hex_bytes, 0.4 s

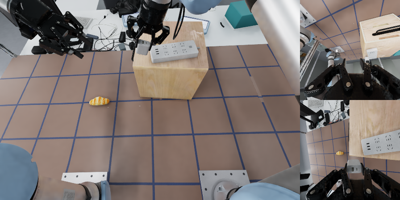R -41 345 391, -30 95 5, 95 30 -4, 48. L -230 298 331, 67 71 -22, 32 -1 95, 55. Camera 796, -4 90 43, 100 5 0

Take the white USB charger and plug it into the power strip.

A0AA8684F6197906D3E678007FF80A800800800601
